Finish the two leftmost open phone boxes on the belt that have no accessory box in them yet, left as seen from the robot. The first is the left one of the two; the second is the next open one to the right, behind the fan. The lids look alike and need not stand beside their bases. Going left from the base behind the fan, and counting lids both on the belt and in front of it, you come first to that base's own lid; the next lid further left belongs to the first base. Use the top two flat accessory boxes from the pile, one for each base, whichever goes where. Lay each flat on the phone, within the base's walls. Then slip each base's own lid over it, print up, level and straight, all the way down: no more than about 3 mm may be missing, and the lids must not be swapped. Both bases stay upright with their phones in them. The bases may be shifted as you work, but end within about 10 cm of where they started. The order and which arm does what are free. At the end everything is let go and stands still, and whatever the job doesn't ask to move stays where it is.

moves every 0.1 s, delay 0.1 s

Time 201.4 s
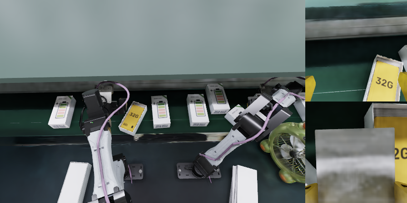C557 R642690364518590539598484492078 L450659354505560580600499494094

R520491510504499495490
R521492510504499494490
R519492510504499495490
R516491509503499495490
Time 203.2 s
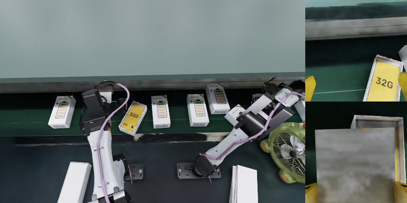C557 R649688367522588543597479492078 L450659354505560580600499494094

R523502514
R524502513501502502490
R524501513502502502490
R525500513502502501490
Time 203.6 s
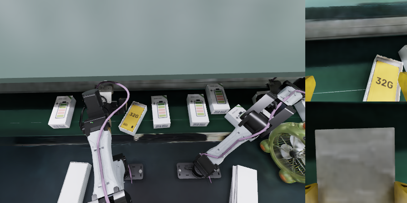C557 R658688372524586545597477491078 L450659354505560580600499494094

R520505510502502501490
R515511507
R504518502500501503490
R499520500499501503490
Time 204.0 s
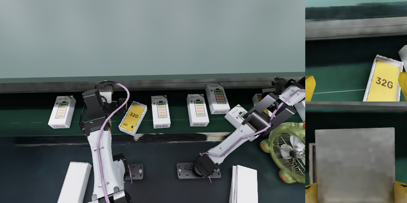C557 R665689376526584547596475490078 L450659354505560580600499494094

R492514500
R487510500
R482508499499501503490
R481501497
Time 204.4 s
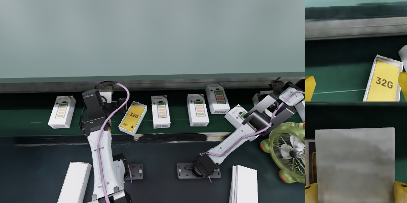C557 R665694376525585547597477490078 L450659354505560580600499494094

R476501496499500506490
R471504495498500510490
R475505495498500513490
R476506493498500516490
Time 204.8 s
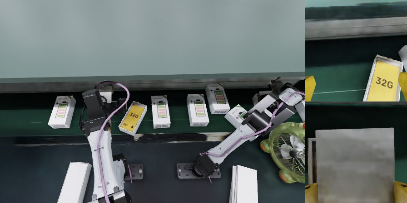C557 R663693375526584548597476490078 L450659354505560580600499494094

R476506494498500518490
R481507495498499518490
R485510496498499517490
R488511494498499516490
